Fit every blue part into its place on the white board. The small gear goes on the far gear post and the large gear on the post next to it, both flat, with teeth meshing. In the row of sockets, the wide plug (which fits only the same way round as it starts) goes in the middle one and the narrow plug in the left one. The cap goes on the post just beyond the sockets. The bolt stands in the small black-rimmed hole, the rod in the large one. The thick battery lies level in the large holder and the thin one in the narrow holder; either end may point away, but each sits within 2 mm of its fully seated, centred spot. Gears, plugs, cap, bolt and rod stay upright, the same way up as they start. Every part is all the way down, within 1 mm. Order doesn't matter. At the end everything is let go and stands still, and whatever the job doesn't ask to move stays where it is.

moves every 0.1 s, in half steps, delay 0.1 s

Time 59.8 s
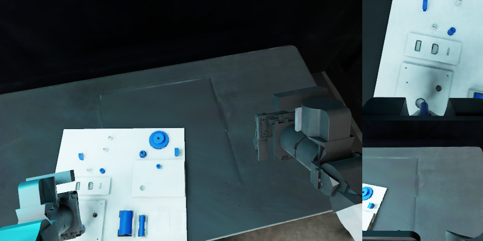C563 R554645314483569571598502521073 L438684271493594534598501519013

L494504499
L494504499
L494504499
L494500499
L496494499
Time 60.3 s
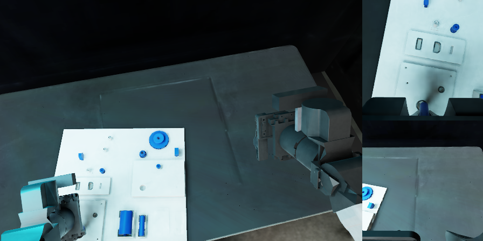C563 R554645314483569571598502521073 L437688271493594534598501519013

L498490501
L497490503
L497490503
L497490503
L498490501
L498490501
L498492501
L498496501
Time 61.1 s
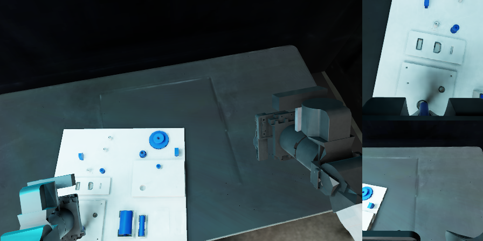C563 R554645314483569571598502521073 L437687271492593536598501519013

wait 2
L496502499
L494506499496500501490
L496506499
L498504500
L498504500
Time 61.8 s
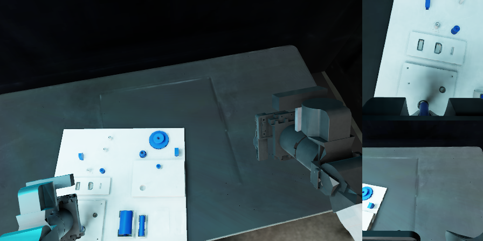C563 R554645314483569571598502521073 L436687271492593536598501519013

L498504500
L498504500
L498504500
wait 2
L499496504
L499496504
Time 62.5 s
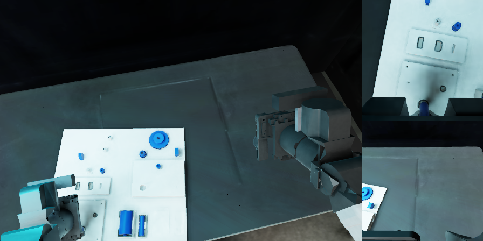C563 R554645314483569571598502521073 L436688270492594534598501518013

L499496506
L499496506
L499496504
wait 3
L500502500
L499504498
L499506498498498500490
L499508496
L499510496496500499490
L501510496
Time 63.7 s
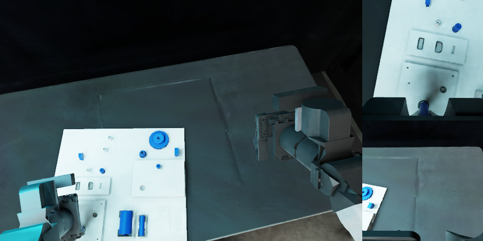C563 R554645314483569571598502521073 L436688271492594534598501518013

L501514496494500499490
L501516496494500499490
L501516496494500499490
L500514498
L500512498
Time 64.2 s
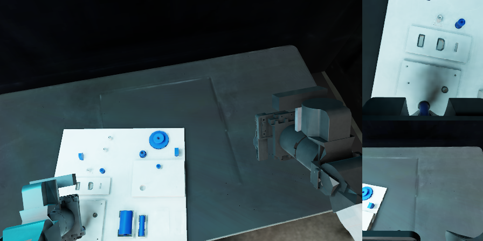C563 R554645314483569571598502521073 L436690270493595531598501519013

L500510498
L500508498
L500508498
L500508498
L500508498
L500506498
L501506496
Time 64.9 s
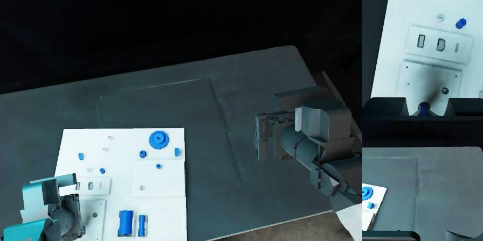C563 R554645314483569571598502521073 L436691270493595531598501519012

L501506496
L501506494
L501506494
L501504496
L501502496
L501502496
L501502496
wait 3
L500500498498500500514
L500500498498500500513
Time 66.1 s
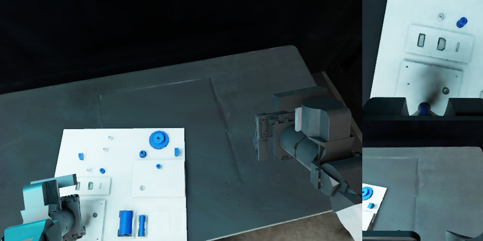C563 R554645314483569571598502521073 L436691270493595531598501519013

L500500498498500500512
hold
hold
hold
hold
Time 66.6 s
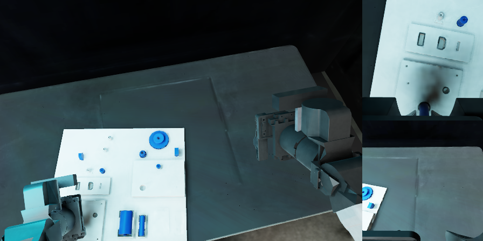C563 R554645314483569571598502521073 L436691270493595530598501519023

hold
hold
hold
L499498504
L499498504
L499498504
L499496504
L499496504
L499496504
L499496504
L499496504
L499498504
L499498504
L499498504
L499498504
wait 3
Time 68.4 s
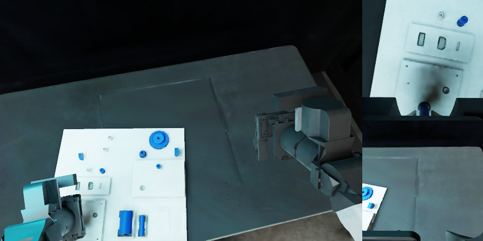C563 R554645314483569571598502521073 L436691270493595530598501519023

L499486504506500501500
L501472506512500503500
L499450512521500505500
L498428516531500507500
L522420530525506506500
L546422542514514503500
L565448554504520501500
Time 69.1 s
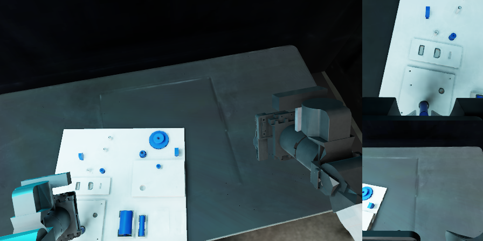C563 R554645314483569571598502521073 L437681273491591541599502517023

L573476556500520500500
L575500548494518499500
L552506525492510500500
L552502531496510501500
L559498539496512501500
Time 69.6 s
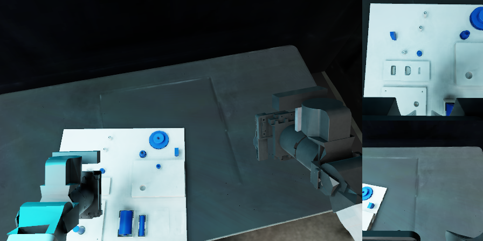C563 R554645314483569571598502521073 L449676284497591541600502502023

L573500548494518499500
L552502531496512499500
L552502531496512499505
L562500535494514499505
L579500549494520499500
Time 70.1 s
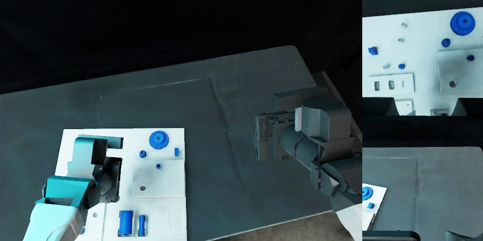C563 R554645314483569571598502521073 L460676292501592538600503491027

L559502530496514499500
L559504528496514499500
L564502534494518499500
L579504547494522499500
L561506529496518499500
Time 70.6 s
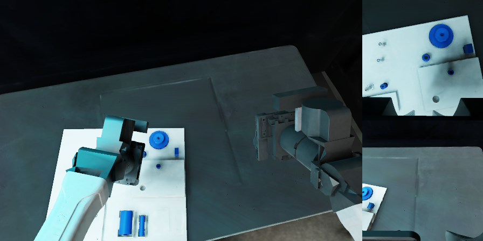C563 R554645314483569571598502521073 L471676302504593535598503480028

L554518523497516497500
L551526520494516499500
L554532523494516499500
L554532515494516499500
L544522506495514497500
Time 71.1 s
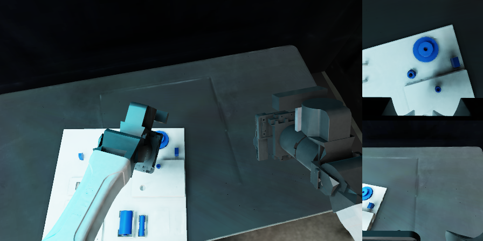C563 R554645314483569571598502521073 L479680309506594533596503472028

L534520504497510497500
L527522500499506498500
L525526498497506497500
L524528495497506497500
L522530493497506497500
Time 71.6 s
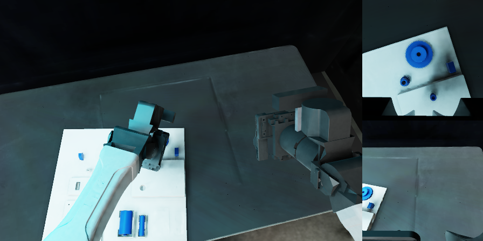C563 R554645314483569571598502521073 L482683311507594533595503470028

L522532493497506497500
L524536487494506499500
L521536482492504498500
L519534480492504500500
L515528479492504500500
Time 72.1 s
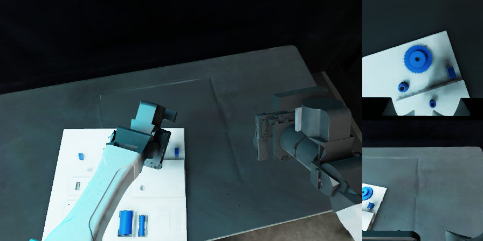C563 R554645314483569571598502521073 L483684313508594534595503469028

L515528479492504498500
L515528479492504498500
L515528479492504500500
L515522481492504498500
L511512488
L504506493
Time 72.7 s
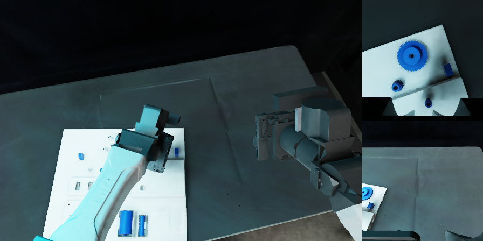C563 R554645314483569571598502521073 L485687311509594532595502467028

hold
hold
L500496502
L500496502
L500496502
L500496502
L500496502
hold
hold
L500498502
L500498502
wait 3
L505506505
L508514508
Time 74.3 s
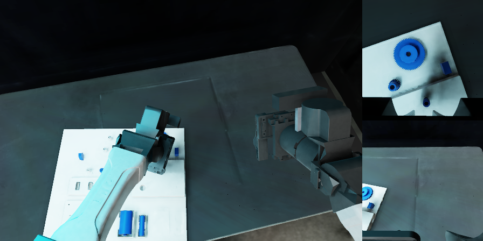C563 R554645314483569571598502521073 L486688310510595531594501467028

L510518509
L509520504
L509522504
L509520504
L507522504
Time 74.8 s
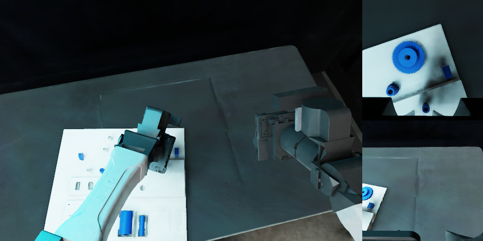C563 R554645314483569571598502521073 L486690312510594532595501467028

L508526502
L506524499
L503522495
L503518495
L503514495
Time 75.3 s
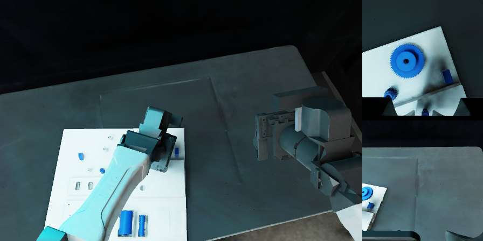C563 R554645314483569571598502521073 L487692313511594532595501467028

L501514494
L501514494
L501512494
L501508496
L499504496
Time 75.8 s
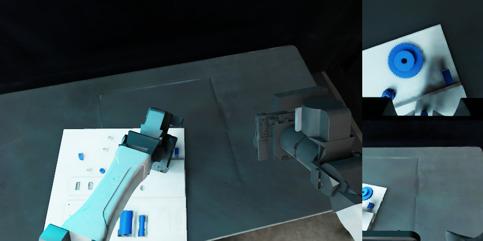C563 R554645314483569571598502521073 L488693312510594531594501467028

L499502498
hold
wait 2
L498500500500500502472
L500500500500500502472
L500500500500500500486
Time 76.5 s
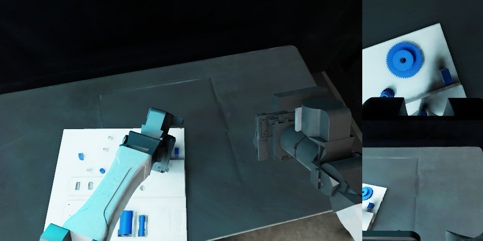C563 R554645314483569571598502521073 L488693312510595531594501467012

L500500500500500500491
L500500500500500500491
L500500500500500500491
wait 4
L500492500502500500491
L501486502504500499491
L501478502507500497491
L501470504507500497491
L503462505509500496491
L503454507511500496491
L503446507514500495491
L504436509515500495491
L494422501515498495491
L485412494514496495491
L462420477512488495491
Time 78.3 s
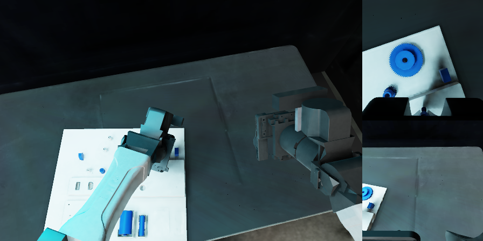C563 R554645314483569571598502521073 L487690312510594533594501467009

L441438463511482496491
L430452457509480498491
L420462463509476498491
L418464464511476498491
L418464462511476498491
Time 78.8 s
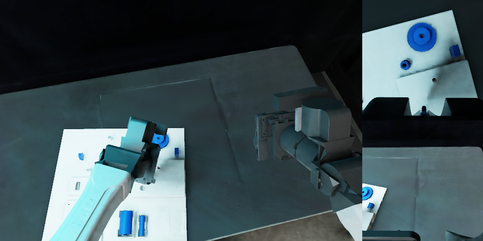C563 R554645314483569571598502521073 L478685302508594533597501476009

L419464460511476498491
L419466460511476498491
L419470460510476500491
L419472458510476500491
L421474459512476501491
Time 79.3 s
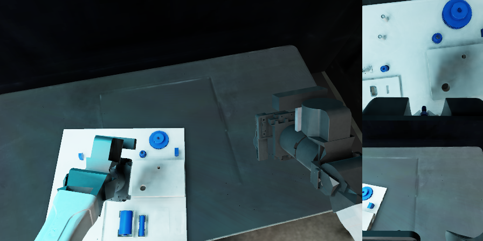C563 R554645314483569571598502521073 L463684290503595532599501490009

L425476462512478501491
L445476479512484501491
L454486485510488502491
L460494486510490502491
L457496482508490502491
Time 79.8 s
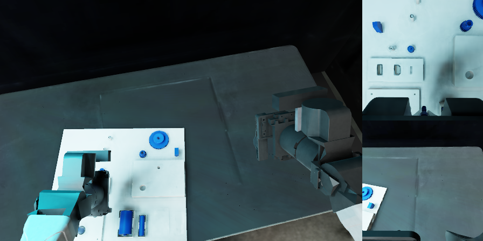C563 R554645314483569571598502521073 L452685283499594533600501502009

L460492485510492502491
L469488493512496503491
L476490498512498503491
L481492504510500502491
L481494504510500502491
